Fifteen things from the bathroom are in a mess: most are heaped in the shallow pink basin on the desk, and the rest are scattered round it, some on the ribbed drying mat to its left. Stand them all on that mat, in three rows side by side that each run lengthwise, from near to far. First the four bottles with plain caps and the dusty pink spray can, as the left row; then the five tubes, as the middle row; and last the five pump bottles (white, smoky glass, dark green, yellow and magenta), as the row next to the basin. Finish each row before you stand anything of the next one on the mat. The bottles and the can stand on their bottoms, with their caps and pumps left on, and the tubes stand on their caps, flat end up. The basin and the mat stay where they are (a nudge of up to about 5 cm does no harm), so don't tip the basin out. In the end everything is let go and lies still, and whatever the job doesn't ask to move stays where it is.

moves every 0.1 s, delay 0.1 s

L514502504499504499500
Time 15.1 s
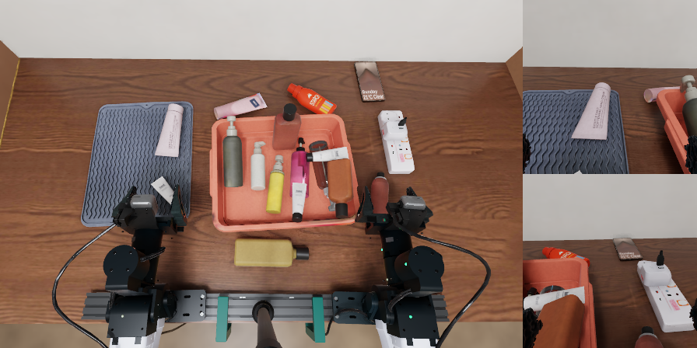C570 R571647295503510599600494497094 L441649293498510599600500502093

L528505508498508498500
L545510514495511496500
L553516518492510495500
L555520521491505496500
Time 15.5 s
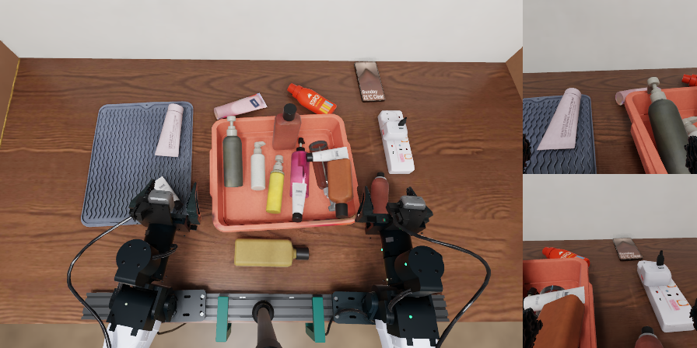C570 R571647295503510599600494497094 L454649297514509599599499486093

L552520522491501497500
L553516525493495498500
L558503530497492497500
L565497534501488497500
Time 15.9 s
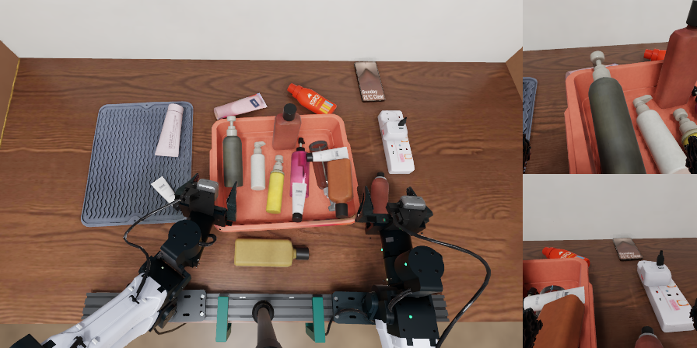C570 R571647295503510599600494497094 L476659303524522595597497476093

L567497534502484497500
L568497534504480497500
L567494533506477497500
L557494529506477497500
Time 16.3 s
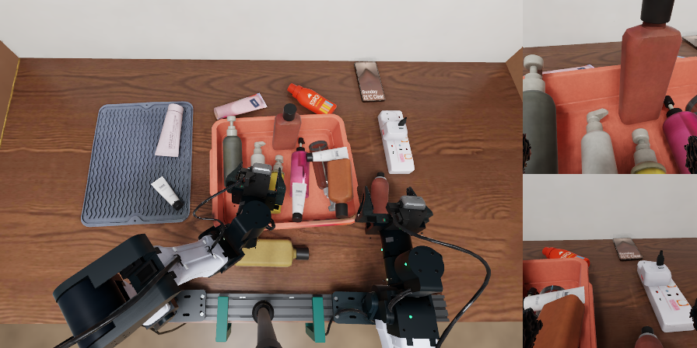C570 R571647295503510599600494497094 L502662314515523596599500485093

L546493526507477497500
L524492528507482496500
L509494531505487497500
L500496522503492498500
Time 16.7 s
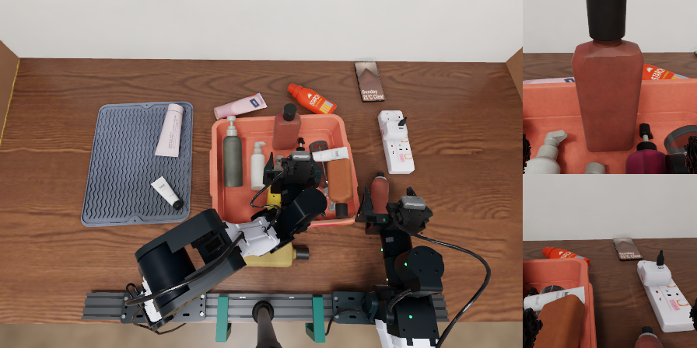C570 R571647295503510599600494497094 L518663323499519598600501501093

L499495515502495498500
L500496508502497498500
L502496506502498498500
L502496506502498499500
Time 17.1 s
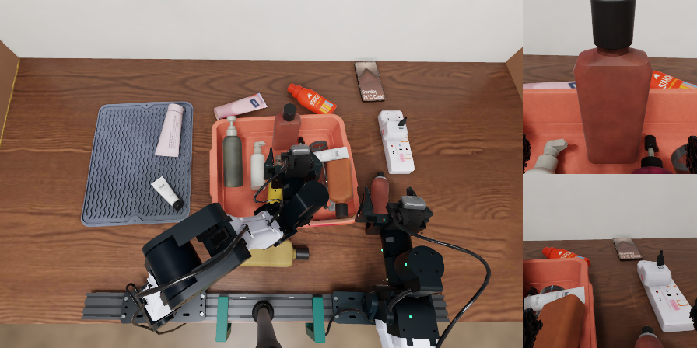C570 R571647295503510599600494497094 L517663326495518598600500505093

L502497506
L501497505
L500497503
L500498502
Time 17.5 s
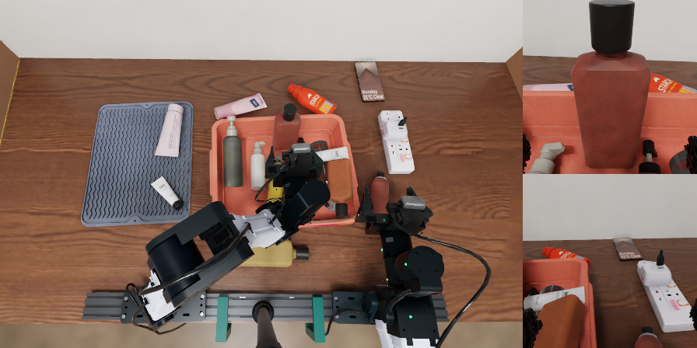C570 R571647295503510599600494497094 L518662327494517598600499506093

hold
hold
hold
hold
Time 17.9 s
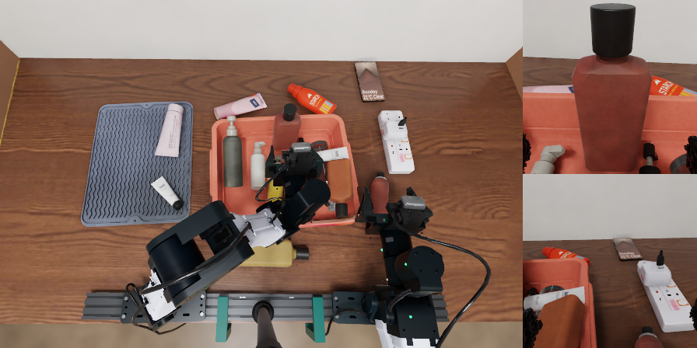C570 R571647295503510599600494497094 L518662327493516598600499507093

hold
L499502511
L498505523
L498507532
L501509533
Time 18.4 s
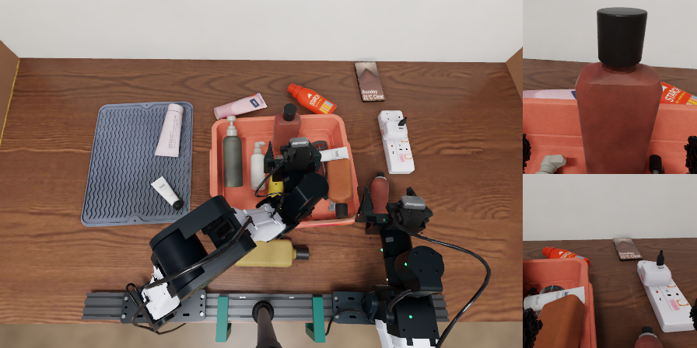C570 R571647295503510599600494497094 L516662332490515598599499510093

L505508532499504500500
L506507531499504500500
L507506526499505500500
L507505521499505500500
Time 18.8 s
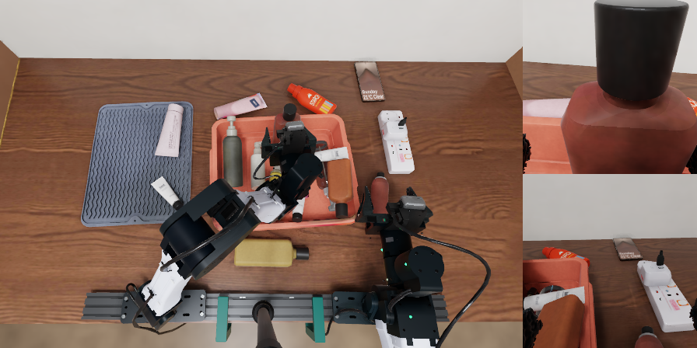C570 R571647295503510599600494497094 L514664344488515598599499512093

L507505514499505500500
L507504510499505500500
L507503505499505500500
L507502502499504500500
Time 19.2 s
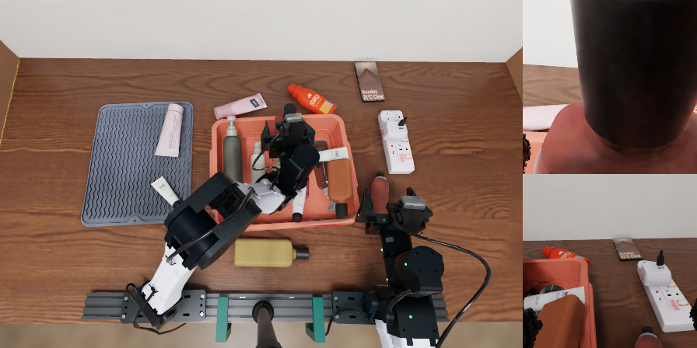C570 R571647295503510599600494497094 L514665349489515598599499511093

L507502501499504500500
L506502500499503500500
L506503500499503500500
L506503500499503500500
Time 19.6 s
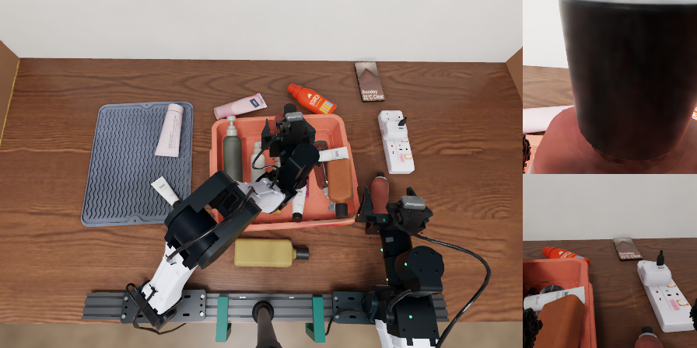C570 R571647295503510599600494497094 L514665349490515598599499511093

L505503499499503500500
L504502499
L502501499
hold
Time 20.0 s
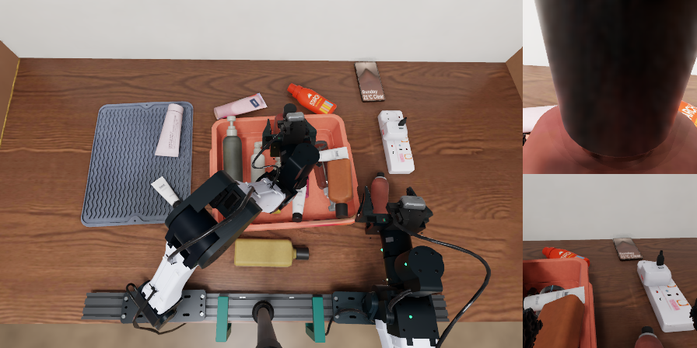C570 R571647295503510599600494497094 L515666350492516598600499508093

hold
hold
hold
L500500499500500500460
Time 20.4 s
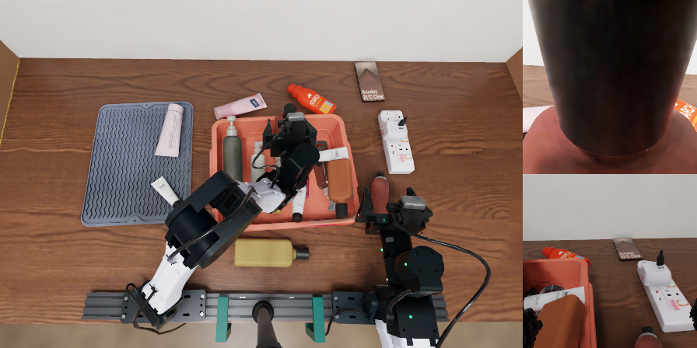C570 R571647295503510599600494497094 L516666350492516598600499508093

L500500499500500500460
L500500499500500500460
L499500499500500500460
L499500499500500500460
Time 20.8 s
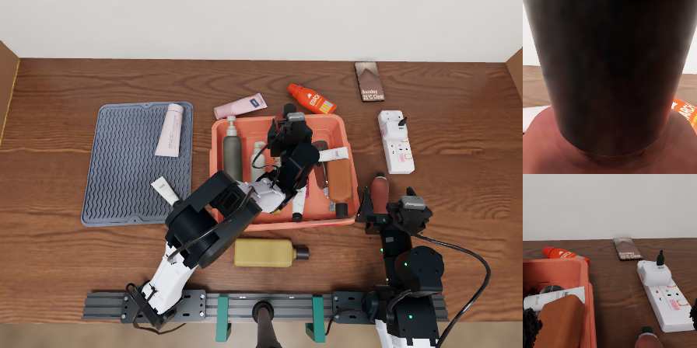C570 R571647295503510599600494497094 L516666350493516598600499508069

L499500499500500500460
L499487499
L499473499
L498455499
L497438499
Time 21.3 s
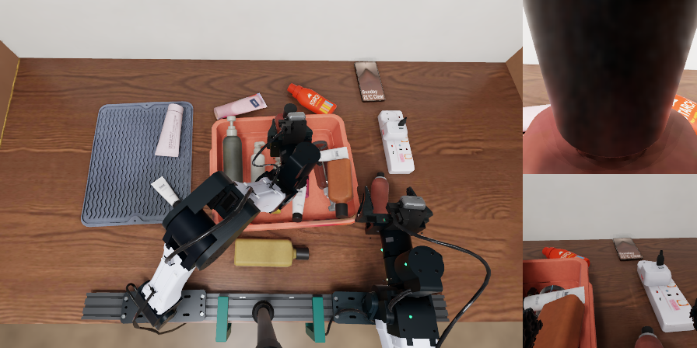C570 R571647295503510599600494497094 L516666349493519598600502507069

L485421498503501496490
L473405497504502493490
L456393495505502491490
L442395493504502491490
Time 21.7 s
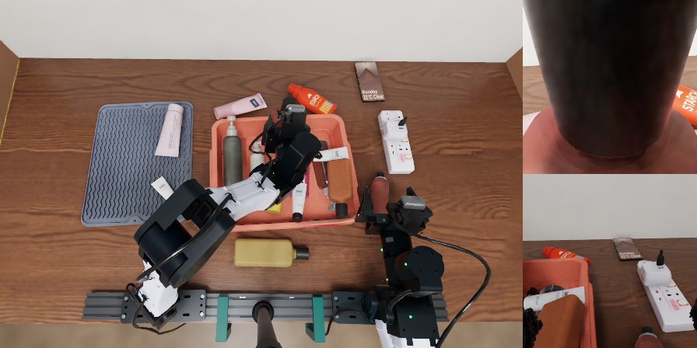C570 R571647295503510599600494497094 L511655347495528596600509503069

L432415495503501492490
L429433499502501493490
L426453505502500494490
L425465508503499495490
